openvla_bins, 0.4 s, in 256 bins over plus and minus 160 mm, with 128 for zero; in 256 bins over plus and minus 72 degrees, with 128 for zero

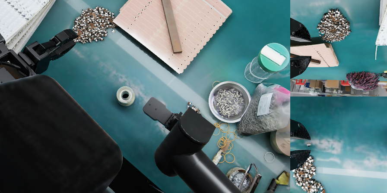R 103 125 1116, -1 17 99, 62 -77 14, 21. L -217 -169 1057, 61 -52 59, 35 -49 -80, 30. Camera 1158, 0 -17 -99

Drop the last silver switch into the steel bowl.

127 131 144 128 128 128 52 128 128 128 128 128 128 72
